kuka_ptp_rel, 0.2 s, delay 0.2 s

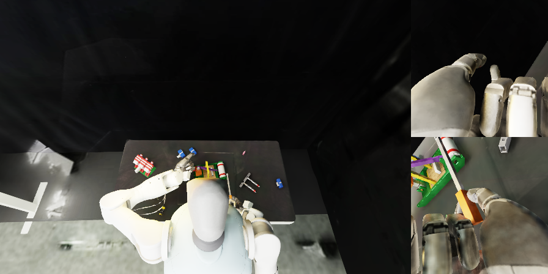R joints -39 -9 95 128 68 -58 -3, 277 -160 70, 92 6 -38, 10 -99 9, 11, tips -33 -86 198, -30 -102 198, -18 -76 102, 2 -77 94, 20 -85 82. L joints 68 -55 -1 108 35 -26 15, 510 73 225, 60 -75 27, 33 -7 -94, 16, tips -43 87 193, -42 110 193, -20 77 100, 0 79 94, 18 86 83. Camera -91 25 1366, 54 -2 -84, -2 -100 1

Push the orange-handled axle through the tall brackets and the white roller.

R: PTP_REL {A1 1.75, A2 -2.87, A3 -1.39, A4 -1.54, A5 6.10, A6 0.94, A7 4.43}
R: GRIP(0.0)
L: GRIP(18.4)
